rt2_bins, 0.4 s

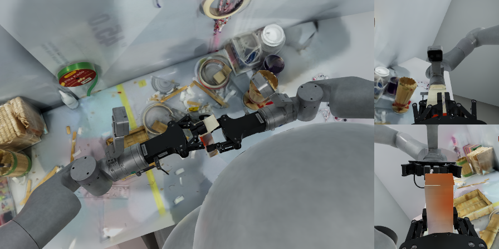R 235 -27 169, -2 100 3, 92 3 -40, 38. L 253 -8 237, 8 -99 10, -89 -2 46, 5. Camera 118 71 905, 22 -8 -97, -33 -94 0

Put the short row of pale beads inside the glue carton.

0 128 128 128 128 128 128 255 128 128 128 128 127 130 190
